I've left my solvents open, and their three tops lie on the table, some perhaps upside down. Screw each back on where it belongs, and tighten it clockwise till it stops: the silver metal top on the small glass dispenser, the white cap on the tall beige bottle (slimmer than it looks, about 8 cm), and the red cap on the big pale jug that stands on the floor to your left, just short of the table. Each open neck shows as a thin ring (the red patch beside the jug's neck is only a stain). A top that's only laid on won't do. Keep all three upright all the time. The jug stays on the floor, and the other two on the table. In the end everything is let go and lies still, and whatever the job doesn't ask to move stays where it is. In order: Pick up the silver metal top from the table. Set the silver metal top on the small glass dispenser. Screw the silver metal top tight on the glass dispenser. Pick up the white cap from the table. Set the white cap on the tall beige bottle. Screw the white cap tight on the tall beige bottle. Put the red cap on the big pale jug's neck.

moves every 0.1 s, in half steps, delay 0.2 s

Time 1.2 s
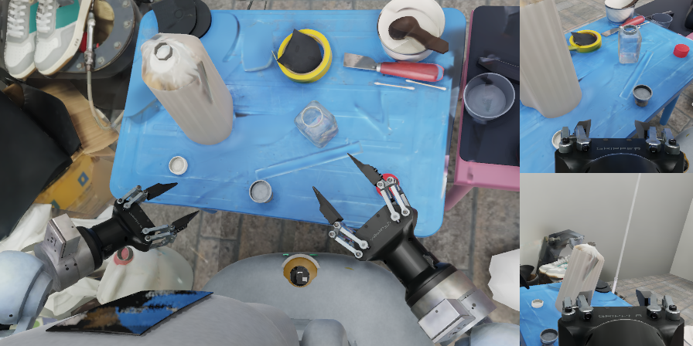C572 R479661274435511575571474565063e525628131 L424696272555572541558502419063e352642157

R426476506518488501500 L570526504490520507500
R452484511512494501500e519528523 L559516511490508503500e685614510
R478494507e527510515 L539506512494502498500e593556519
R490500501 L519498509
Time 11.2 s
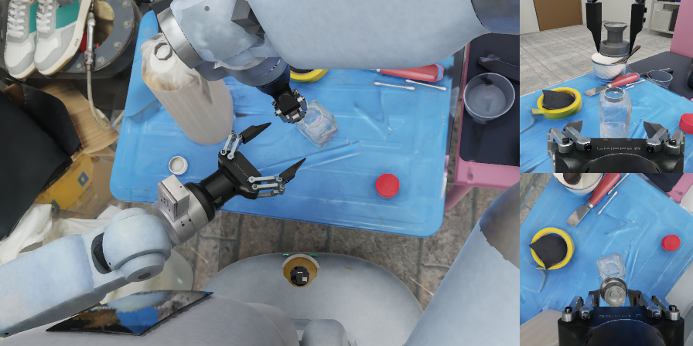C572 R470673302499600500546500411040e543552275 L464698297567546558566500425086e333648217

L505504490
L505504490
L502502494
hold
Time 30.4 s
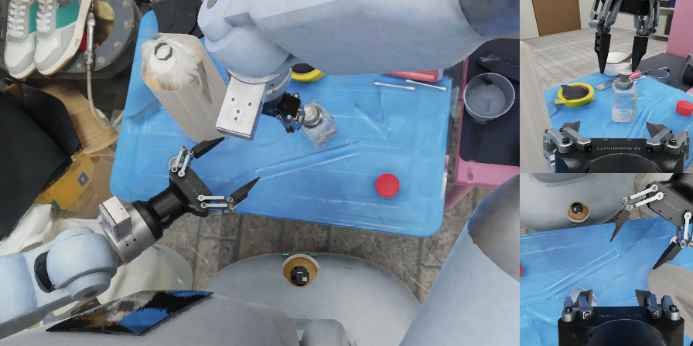C572 R456681297477597498411480540062e541553276 L441691288569544558564500423093e317620209

R427536474475564523500 L412474467
R429538476475562523500 L414476466
R425538484473560523500 L416480466
R425538484471558524500e519616509 L418482466
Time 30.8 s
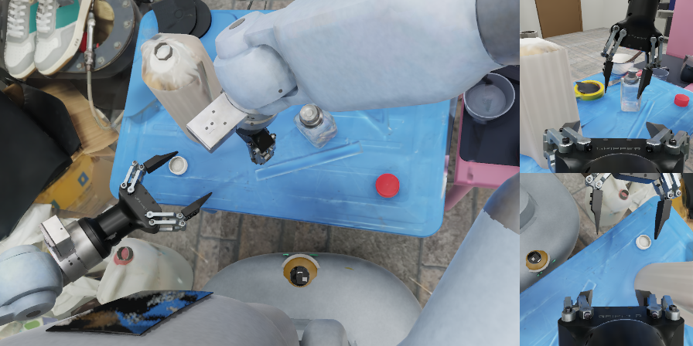C572 R441688292460592498444477580062e546571280 L423684282569543558564501423093e312591211

R420538496473558523500e512622505 L420482470496500504500
R418540498471556526500 L421486474494498504500e526396533
R420540504475546523500 L435492483496496502500e523424525
R426542508479540519500 L449498489496498504500
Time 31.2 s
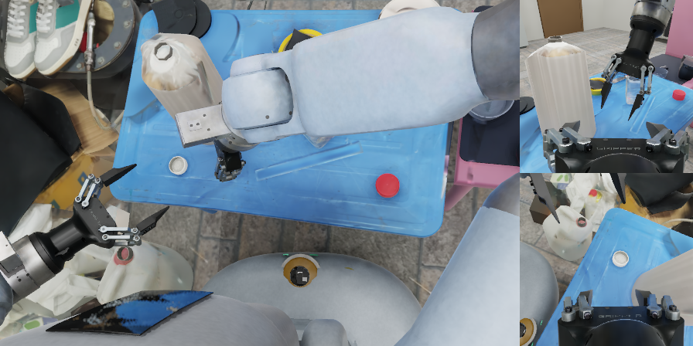C572 R425696291444583501485489598062e548592282 L408679277569544558564500424093e314569215

R444532509487526513500 L470502496
R464524506492512506500e474524509 L482504501496498502500
R482510507498506504500e484500509 L492504502e499500484
R496504504 L494502502e497502484
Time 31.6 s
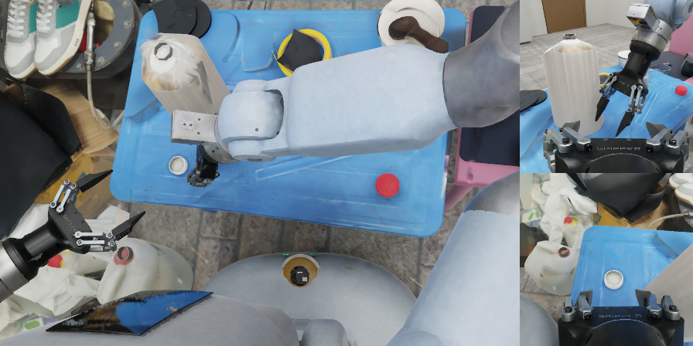C572 R414703292437578504505499600062e545606283 L402678275568546558566498425093e317561217

L496500502
L496502500
L496502500
L496502502
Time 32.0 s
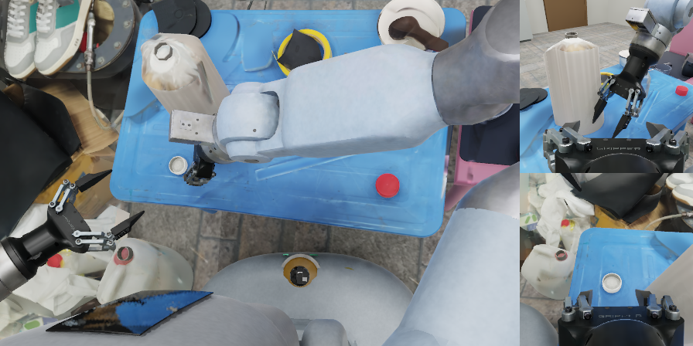C572 R414704293437577504505499600062e543606284 L402678275568546558566498425093e317561216

L496502500
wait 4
R492508500
R486518499
R470540498
R458556500
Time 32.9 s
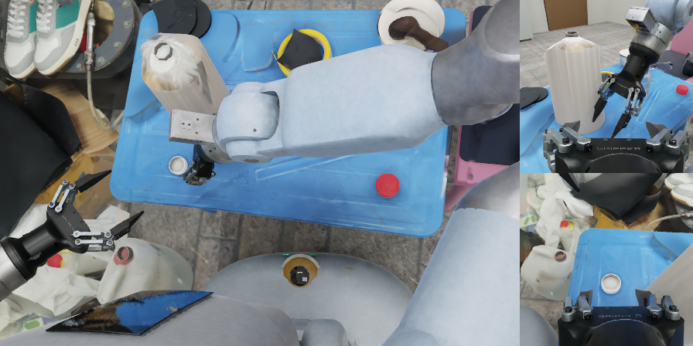C572 R412705293436577505506499600062e541608284 L401679275567546558566498425093e317561216

R464550500
R478534503
R490518505500500498460
R496508500500498500460
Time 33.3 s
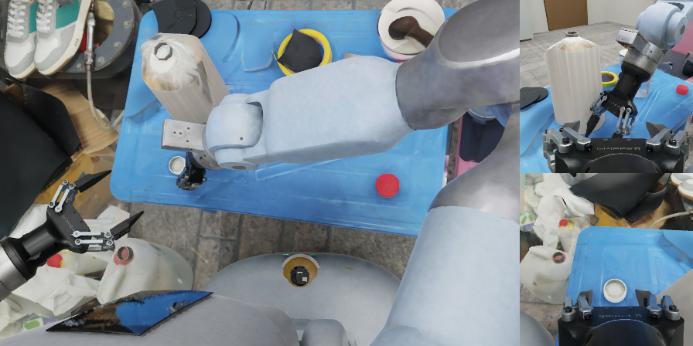C572 R406713293436577504506499600062e535613286 L401679275567546558566498425093e317561216

R500504500500498500468
R500502500500500500486e494492504
R500502500500500498486e494492504
R500502500500500498486
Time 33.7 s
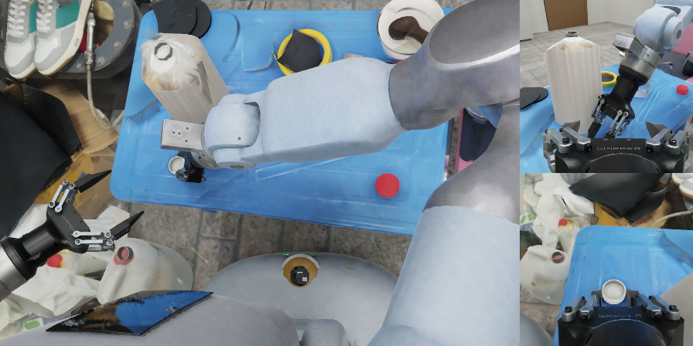C572 R405714293436577504506500600034e533614286 L401679275567546558566498425093e317561216

hold
R502486498 L508488506506502498494
R502470496498500502490 L517478511510504497494
R511438487489510517490 L527466515514506495489
